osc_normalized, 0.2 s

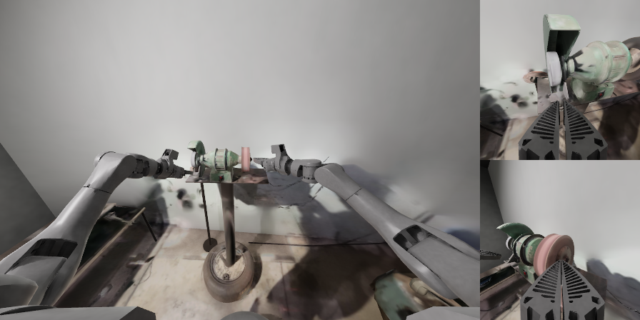R 626 -61 161, 80 56 -23, 56 -83 -6, 0. L 593 316 93, 80 -25 -55, -29 -96 2, 10. Base. Camera -111 23 490, 91 1 -41, 0 -100 0

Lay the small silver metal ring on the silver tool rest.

[0.077, -0.009, 0.013, -0.049, -0.042, 0.012, 1.00, 0.018, 0.000, -0.008, 0.017, 0.018, 0.002, 0.88, 0.000, 0.000, 0.000]
